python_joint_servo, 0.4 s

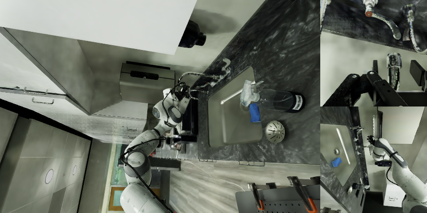R joints 32 44 -17 -89 33 179 -21, 839 230 216, 73 15 -67, -21 98 0, 55. Camera 130 -600 555, 54 83 -14, 2 -18 -98
arm.servo_j([0.560, 0.765, -0.289, -1.550, 0.573, 3.126, -0.363])
arm.gripper.move(0.055)

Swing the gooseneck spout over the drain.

arm.servo_j([0.562, 0.763, -0.289, -1.554, 0.573, 3.127, -0.361])
arm.gripper.move(0.000)
